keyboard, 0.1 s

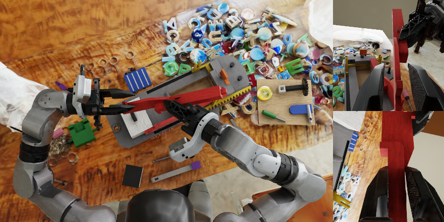R 7 618 155, -72 41 56, -41 -90 14, 17. L -81 618 166, 100 -1 5, 4 -16 -99, 24. Camera 846, 0 97 23, 100 0 0

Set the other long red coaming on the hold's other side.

R> x17 L> f2 w1 k1 x1
